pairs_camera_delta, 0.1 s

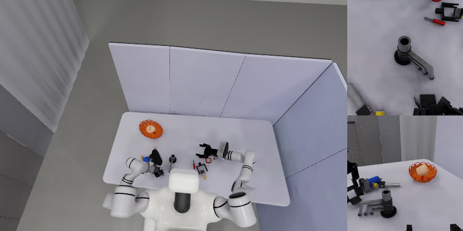R 171 228 1368, -82 -6 57, 39 -79 48, 64. L -94 354 1326, 31 34 89, 44 78 -45, 31. Camera 1399, 2 -50 -86

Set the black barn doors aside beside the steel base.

L: position x=+3 y=+5 z=+1 rotation rx=-0.1 ry=-0.9 rz=+0.9 grip=-13
